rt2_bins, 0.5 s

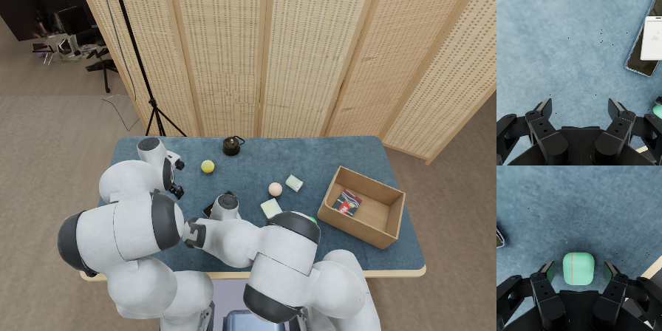R 250 173 24, -11 23 -97, -90 -43 0, 67. L 419 352 145, -1 0 -100, -46 -89 0, 78. Camera -136 39 1189, 56 -1 -83, 1 -100 2

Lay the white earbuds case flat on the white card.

0 128 128 128 128 128 128 55 128 128 128 128 128 128 22
